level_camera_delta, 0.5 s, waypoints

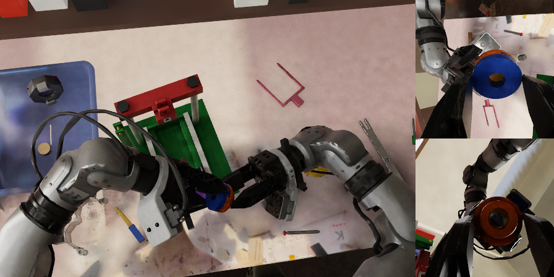R 31 702 109, -84 -18 -50, 46 -73 -51, 44. L 5 685 109, 80 58 -15, -59 76 -25, 44. Camera 899, 0 96 27, 100 0 0

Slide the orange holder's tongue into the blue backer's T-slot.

R500502502500501498457 L500500500501499500512
